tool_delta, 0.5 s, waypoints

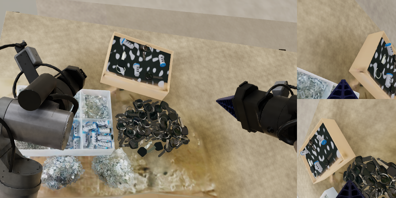R 439 671 349, -23 79 57, 57 59 -58, 0. L 67 743 386, 22 66 72, 64 -66 40, 0. Camera 849, 31 86 41, 94 -34 0

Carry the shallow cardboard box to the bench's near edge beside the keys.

R488487589512507545500 L491542552494489451500
